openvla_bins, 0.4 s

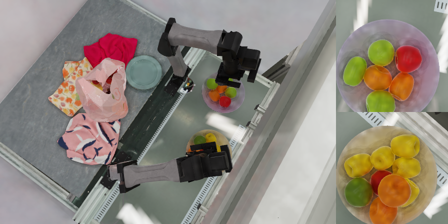R 129 199 795, 40 11 91, 16 97 -19, 74. L 247 -160 864, 32 30 90, -37 91 -18, 73. Camera 1053, 0 -19 -98

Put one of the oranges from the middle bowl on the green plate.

130 130 124 126 132 126 255 128 128 128 128 128 128 252
